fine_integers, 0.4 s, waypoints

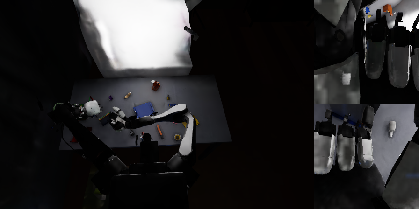R 370 241 114, 93 35 -5, 21 -43 88, 65, tips 37 119 72, 41 28 80, 24 76 9, 40 74 -4, 55 73 -17. L 370 367 92, -22 -12 -97, 48 -88 0, 2, tips 33 -84 68, 32 -54 71, 19 -71 12, 33 -72 -1, 47 -71 -13. Camera -169 -33 1194, 48 -3 -88, -4 -100 1
37011,24128,11416,14902,13090,17627,6498,3690,11939,7204,4065,2825,7998,2383,7583,877,4001,7443,-397,5490,7251,-1678,37042,36697,9168,29652,7603,-3744,230,3347,-8432,6817,3183,-5442,7056,1877,-7110,1161,3310,-7196,-95,4719,-7111,-1338

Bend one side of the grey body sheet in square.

37753,23844,11507,14824,12933,17535,6250,3675,12018,7204,4063,2805,8000,2383,7583,878,4001,7443,-397,5490,7251,-1677,36855,36654,9075,29569,7424,-3985,0,3345,-8417,6803,3183,-5444,7055,1877,-7110,1161,3310,-7196,-95,4718,-7111,-1337
